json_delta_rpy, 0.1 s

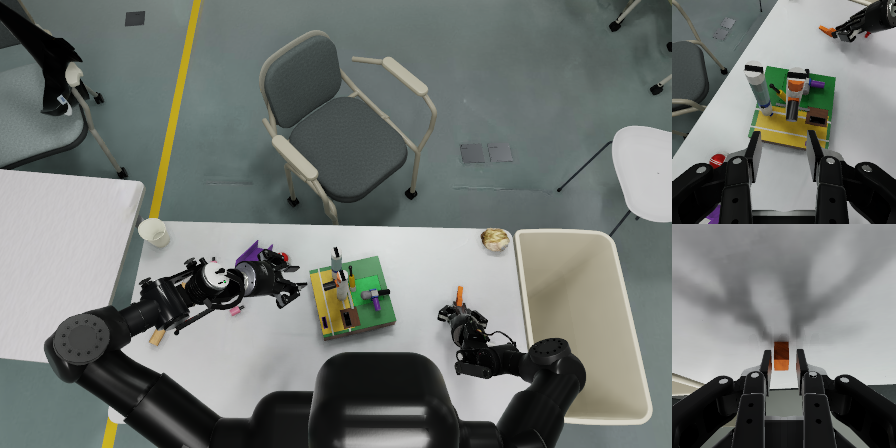R 382 -305 28, 65 -9 -75, 14 99 1, 25. L 354 139 319, 30 -57 -76, -89 -46 0, 42. Camera 28 29 1372, 41 3 -91, 6 -100 0

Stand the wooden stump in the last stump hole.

{"right": {"position": {"x": -1.4, "y": 0.3, "z": 2.7}, "rotation": {"roll": 0.1, "pitch": 0.1, "yaw": -0.1}}, "left": {"position": {"x": -1.0, "y": 5.2, "z": -3.8}, "rotation": {"roll": 0.1, "pitch": 0.0, "yaw": 0.7}, "grip": 0.49}}
